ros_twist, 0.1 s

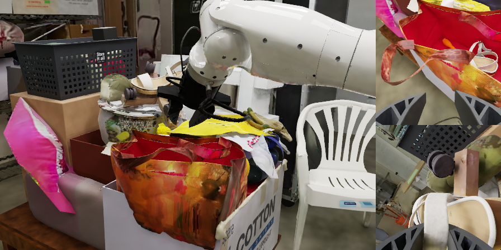R 793 -137 596, 83 48 -27, 11 -63 -77, 18. L 440 427 558, 56 -37 -74, -71 -69 -18, 39. Camera 49 1031 764, 51 -81 -29, -85 -53 -1

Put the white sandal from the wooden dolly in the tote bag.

right_twist: {linear: {x: -0.039, y: 0.014, z: 0.083}, angular: {x: 0.41, y: 0.26, z: -0.30}}
right_gripper: {position: 0.000}
left_twist: {linear: {x: 0.000, y: 0.000, z: 0.000}, angular: {x: 0.00, y: 0.00, z: 0.00}}
left_gripper: {position: 0.040}
